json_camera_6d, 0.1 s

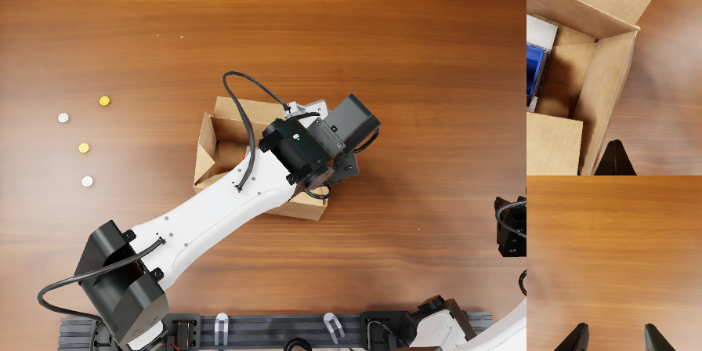R 406 47 727, -3 -54 84, 100 -2 2, 35. L 113 -16 757, 29 2 96, 92 -27 -27, 0. Camera 896, 0 -30 -95
{"right": {"position": [0.406, 0.047, 0.727], "rotation": [-0.004, -0.844, -0.537, 1.000, -0.019, 0.023], "gripper": 0.035}, "left": {"position": [0.113, -0.016, 0.757], "rotation": [-0.250, -0.963, 0.101, 0.923, -0.268, -0.275], "gripper": 0.000}}

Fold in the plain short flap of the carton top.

{"right": {"position": [0.406, 0.047, 0.727], "rotation": [-0.004, -0.844, -0.536, 1.000, -0.019, 0.023], "gripper": 0.036}, "left": {"position": [0.092, -0.015, 0.765], "rotation": [-0.235, -0.967, 0.101, 0.927, -0.254, -0.275], "gripper": 0.000}}
